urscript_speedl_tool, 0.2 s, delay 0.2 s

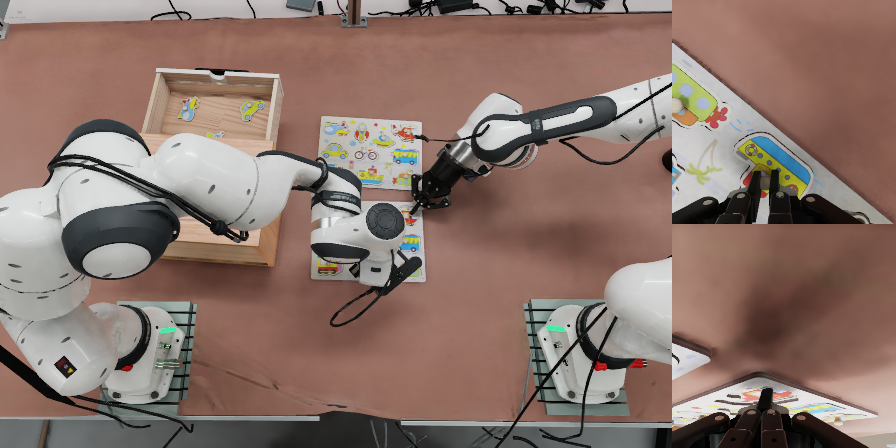R 190 1024 376, -54 64 -54, 71 -1 -71, 0. L 68 1020 229, -1 100 0, -78 -1 -63, 12. Camera 1041, -2 95 31, 100 2 0

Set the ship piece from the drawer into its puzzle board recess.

speedl(in_tool([0.000, 0.000, 0.000, 0.00, 0.00, 0.00]), a=5) # right
rq_move(255) # right
speedl(in_tool([0.002, -0.004, -0.002, 0.00, 0.00, 0.00]), a=5) # left
rq_move(254) # left
